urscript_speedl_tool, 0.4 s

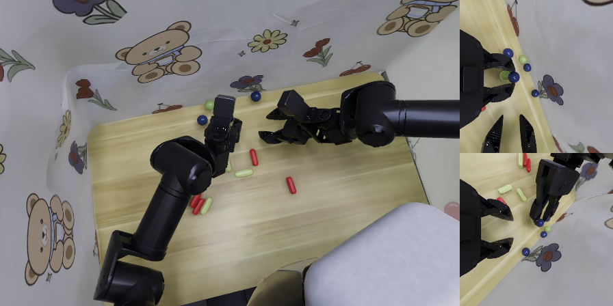R 107 882 283, -55 79 28, 45 0 89, 48. L -4 893 306, 12 76 64, 98 0 -19, 34. Camera 956, 0 98 22, 100 0 0

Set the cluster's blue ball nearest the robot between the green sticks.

speedl(in_tool([0.010, -0.008, 0.008, 0.00, 0.00, 0.00]), a=5) # right
rq_move(121) # right
speedl(in_tool([-0.076, 0.022, -0.079, -0.16, -0.01, 0.21]), a=5) # left
rq_move(255) # left
